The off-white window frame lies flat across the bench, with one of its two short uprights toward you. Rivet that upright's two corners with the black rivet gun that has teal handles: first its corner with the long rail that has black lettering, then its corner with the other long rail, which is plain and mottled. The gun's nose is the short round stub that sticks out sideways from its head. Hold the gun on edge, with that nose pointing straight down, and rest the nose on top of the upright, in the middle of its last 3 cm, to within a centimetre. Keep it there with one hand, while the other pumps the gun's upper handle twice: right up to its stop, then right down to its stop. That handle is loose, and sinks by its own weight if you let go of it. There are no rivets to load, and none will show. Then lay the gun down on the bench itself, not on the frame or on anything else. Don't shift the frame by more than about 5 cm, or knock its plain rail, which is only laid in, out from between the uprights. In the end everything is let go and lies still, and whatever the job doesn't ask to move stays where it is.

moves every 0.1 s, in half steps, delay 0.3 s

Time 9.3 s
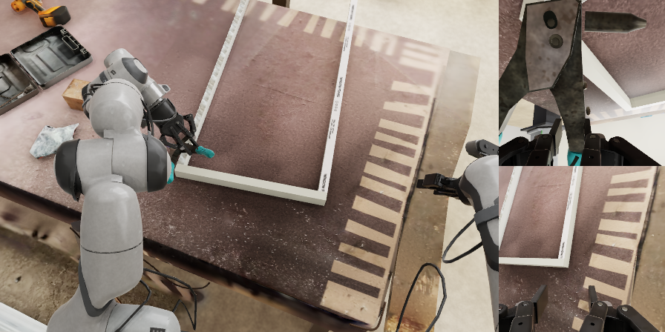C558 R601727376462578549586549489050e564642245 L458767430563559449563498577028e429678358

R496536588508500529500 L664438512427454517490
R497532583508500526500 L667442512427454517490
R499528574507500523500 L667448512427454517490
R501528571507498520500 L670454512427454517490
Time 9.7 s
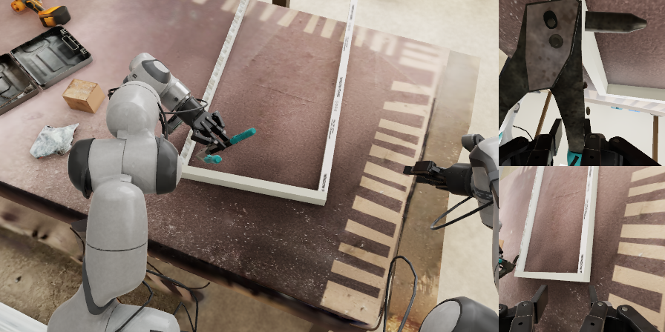C558 R597735389448567553574566489050e568639264 L484762430573544449543529586028e434680360

R501528568508498519500 L668458507422456516490
R501530568509498517500 L666462503421456515490
R498534572511500518500 L660466501422458513490
R499538574511500521500 L656468501420458512490
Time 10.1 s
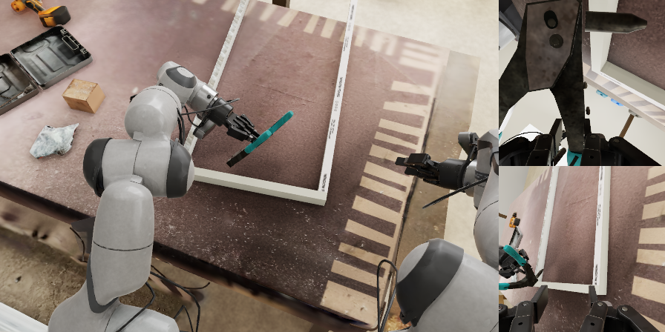C558 R594738397440557556564576491050e565640283 L510759431582532452522560577028e440682360

R496542580513500525500 L650472499420460509490
R494548586515500527500 L644472499420460509490
R489554597517502531500 L641480500420460506490
R485558605520502533500 L638484500419462504490
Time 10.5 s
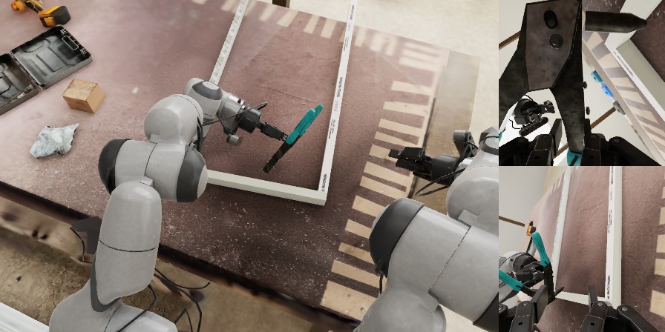C558 R592742406434546560554584494050e562644301 L534760430590519460505585552028e447684359

R481560614524502538500 L632502498430468502490
R477560619526500538500 L625520498443474499490
R475556619528500536500 L586534503461484498490
R473552618529500535500 L549542512477492497490
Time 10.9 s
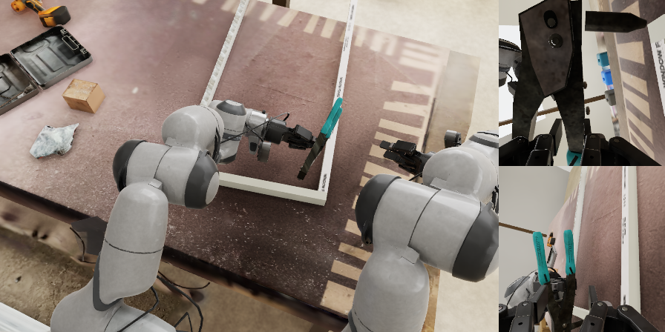C558 R588749419430529565538593500050e562655318 L555764428596509473495598517028e453686358

R471538607524500528500 L519532522487496497490
R471526594521498521500 L506518535492498497490
R479510570516498515500 L506496538496498495490
R486496552514498508500 L509480534498498493490
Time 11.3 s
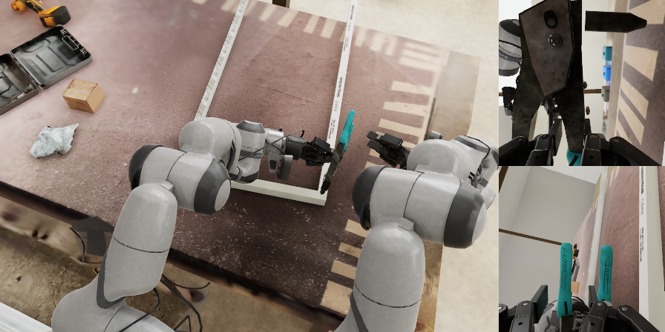C558 R582758435428508569521597510050e566668332 L565776424597507478493600502028e458691358

R497488533511500506500 L513468530498500493490
R507484520509500504500 L512460527498500493490
R510484513508500503500 L513456525499500494490
R510486510508500503500 L512454524499500494490
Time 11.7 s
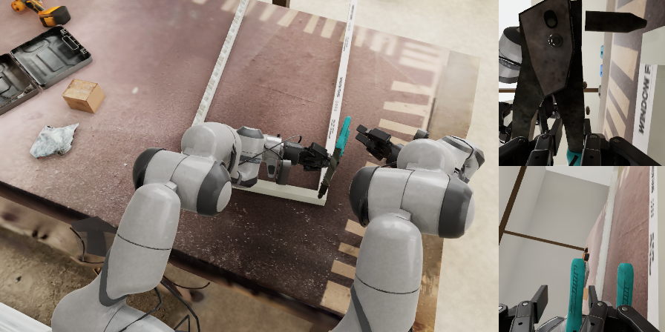C558 R577762443427502568516598514050e568675337 L565782425597507479493600501028e458696360

R508488509506500505500 L513454523498500493490
R506488509506500505500 L511454521498500493490
R504492508 L511458518496500495490
R504496505 L506470512
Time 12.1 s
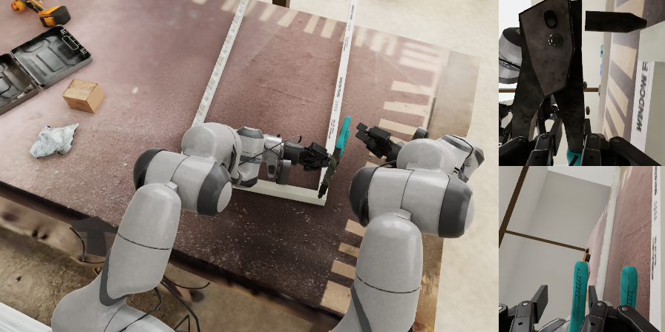C558 R578761444427501568515598515050e568676337 L565781426598507479493600502028e458697360

R502498504 L502482504
L497492498
L496500495
L496502495
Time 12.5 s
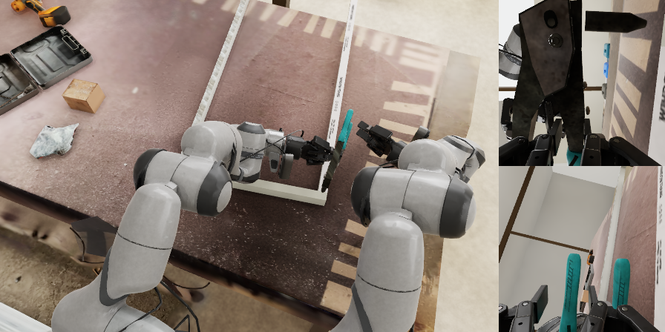C558 R579760445427498568514598518050e569677338 L567776429598505480495600501028e458697360

L496504495
L499504494
L499504494
L498502496
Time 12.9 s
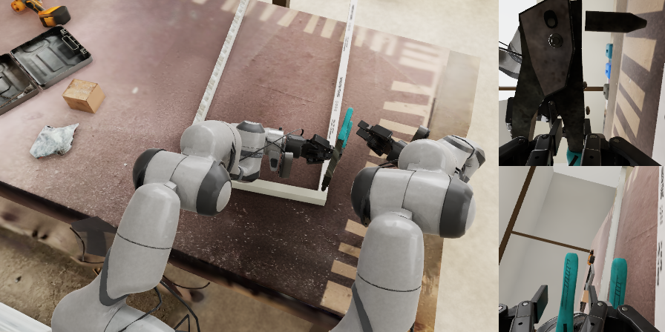C558 R579760445427498568514597518050e569677338 L566776429598504479496600500028e458697360

L498502496
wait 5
R483510512 L503510500503502500490
R472516524501500498500 L506520502
R463522532 L509528502504502501490
R471526531 L509526504
R477528530500502493500 L509526504506502502490
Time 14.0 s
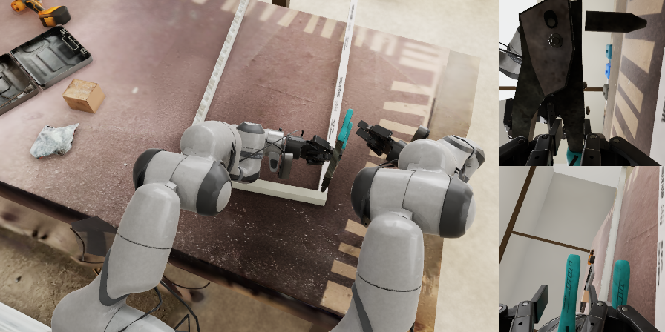C558 R577759445427497568513597518050e569678338 L566776428598504479495600499028e458697360

R483528529500502493500 L510524507506502502490
R484526528500502493500 L510522507506502502490
R485524526499502494500 L511520508507502500490
R489522524499502494500 L511520508507502500490
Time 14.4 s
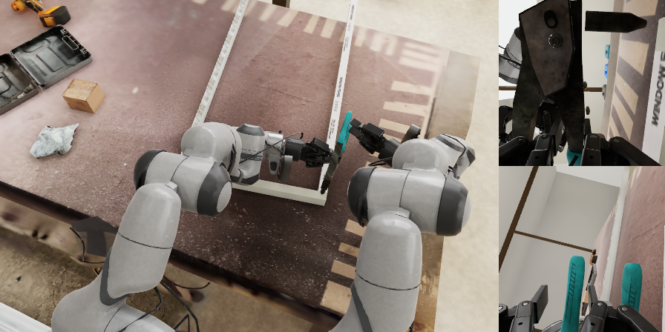C558 R573761448427496568512597520050e568679339 L566779428598505479495600499028e458698361

R490522523499502494500 L510522507506502499490
R490520523499502494500 L510524507
R493518520499502494478 L510526507
R495518516499502494478 L510526507
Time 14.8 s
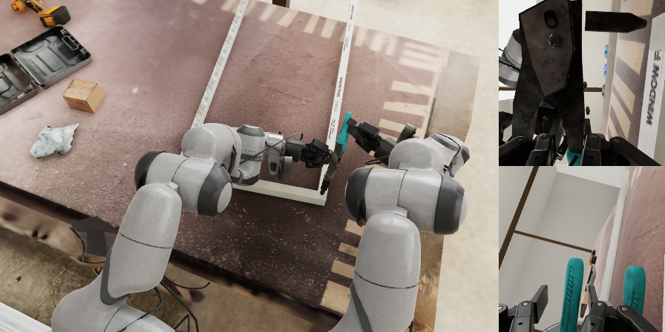C558 R571763450427495568513597520050e567680340 L566780428598505479495600499028e458700361

R497516513499502494481 L510522507504502501490
R497512513499502494492 L509516504
R496508512 L509514504
R496506512 L509514504
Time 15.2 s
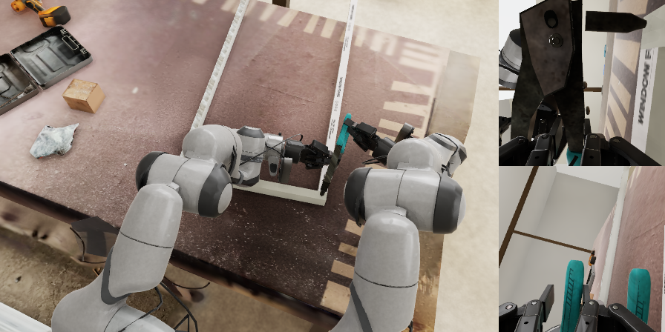C558 R570764451427496568513597520027e567681341 L566782428598505479495600499028e458701361

R497506510 L509514504
R497504508 L508514503
R499502504 L508514503
L507512500
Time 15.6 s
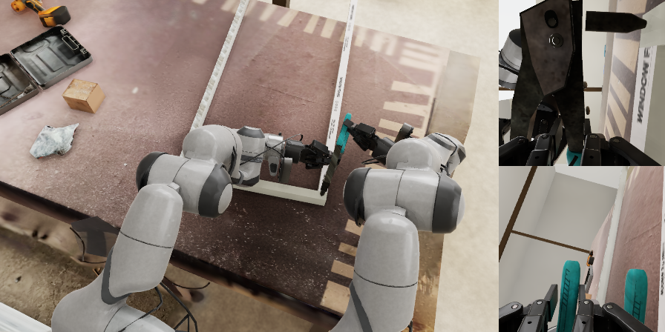C558 R570765452427497568515597520027e566681341 L566782429598505479495600500028e458702362

L506510499
L504508498
L502508497
L501508498
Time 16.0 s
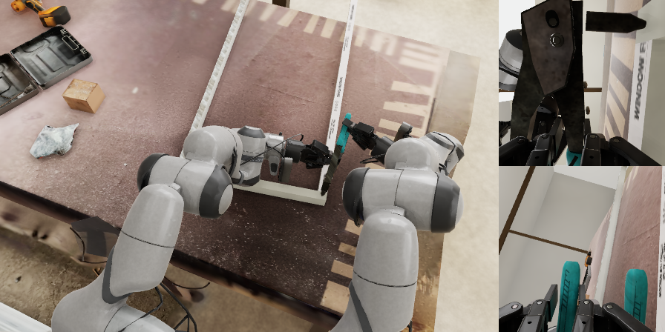C558 R570765453427498569516597519027e566681341 L567783429598504478496600501028e458703362

L501508498
L501508498
L501508498
L501508498
L500508497
L498508499
L498508499
L498508499
R493480492506496495500 L498508499
R487460487512494491500 L498508499
R483440477517494491500 L498508499
R481424465518496489500 L498508499
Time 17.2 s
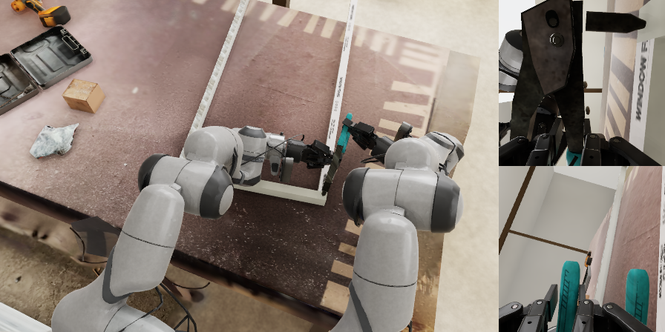C558 R570765453427498569516597520027e566681341 L568783429597504478496600501028e459704362

R481424455518496489500 L498506499
R480430447517498491500 L498506499
R484448452510498493500 L498506499
R486468459505498496500 L498506499
